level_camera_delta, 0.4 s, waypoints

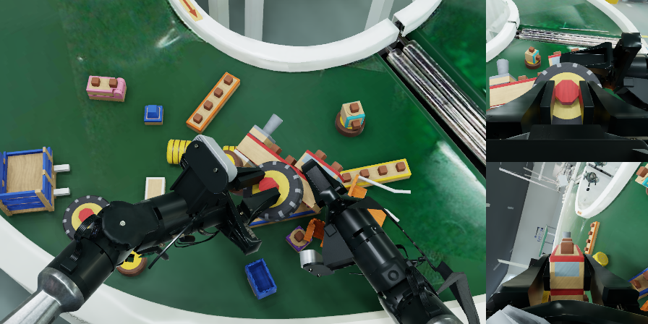R 102 859 398, -49 13 86, 37 93 7, 31. L 32 807 352, 78 42 45, 55 -12 -83, 24. Camera 1019, 0 90 43, 100 0 0

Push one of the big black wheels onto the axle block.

R492473495507498506469 L506529490493497504476
